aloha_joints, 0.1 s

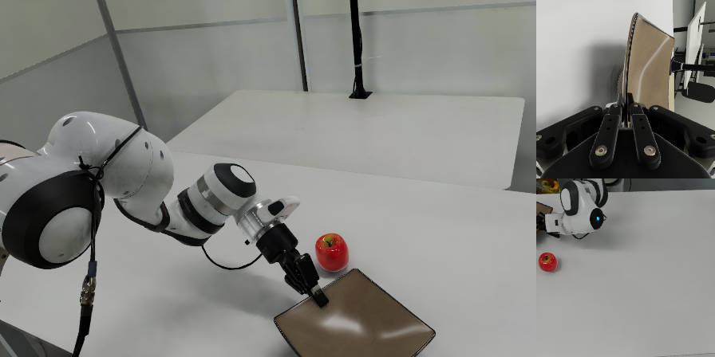R joints -26 25 26 -112 -65 98 52, 535 -221 66, -23 -80 -56, -20 -53 83, 7. Camera 49 -609 744, 62 58 -52, 59 -79 -18
[-0.451, 0.434, 0.462, -1.946, -1.137, 1.718, 0.900, 0.08]

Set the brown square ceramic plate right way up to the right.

[-0.434, 0.462, 0.461, -1.946, -1.163, 1.712, 0.878, 0.00]
